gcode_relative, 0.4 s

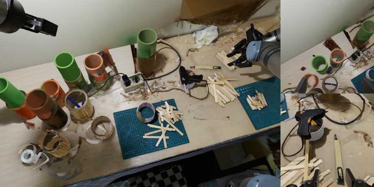R 553 -539 124, 21 58 -79, 94 -34 0, 47. L 555 170 547, 43 -22 -88, -51 -86 -3, 87. Camera 94 20 1010, 41 -11 -90, -26 -96 0

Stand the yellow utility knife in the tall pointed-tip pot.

T1 G91 G1 X10.1 Y10.8 Z-32.1 A0.0 B0.0 C0.0 S47.4
T2 G91 G1 X0.0 Y0.0 Z0.0 A0.0 B0.0 C0.0 S87.2
